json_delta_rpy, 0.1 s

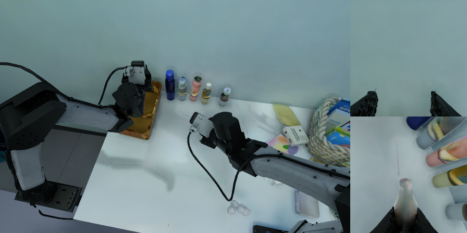R 330 -99 94, 66 44 -61, 75 -36 55, 17. L 469 174 193, 98 21 3, 21 -98 -5, 51. Camera -5 -52 710, 49 9 -87, 18 -98 0

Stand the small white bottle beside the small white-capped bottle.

{"right": {"position": {"x": 9.2, "y": -2.8, "z": 3.0}, "rotation": {"roll": 3.4, "pitch": -1.0, "yaw": -2.9}, "grip": 0.00}}
